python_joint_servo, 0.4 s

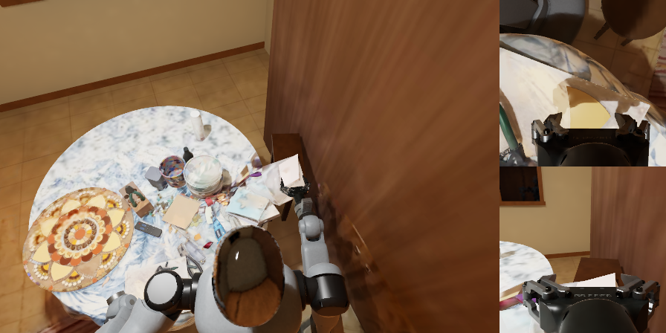R joints -81 79 31 115 8 -25 -6, 548 -226 166, 96 12 -24, 12 -99 0, 102. L joints 164 -63 -70 -134 92 -36 29, 0 432 8, 8 6 -100, -55 83 0, 85. Camera -99 4 1314, 52 -2 -85, -3 -100 1
right.servo_j([-1.406, 1.383, 0.540, 2.013, 0.141, -0.444, -0.106])
right.gripper.move(0.102)
left.servo_j([2.868, -1.096, -1.213, -2.343, 1.603, -0.629, 0.511])
left.gripper.move(0.085)

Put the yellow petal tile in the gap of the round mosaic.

left.servo_j([2.883, -1.103, -1.227, -2.354, 1.598, -0.632, 0.508])
left.gripper.move(0.075)
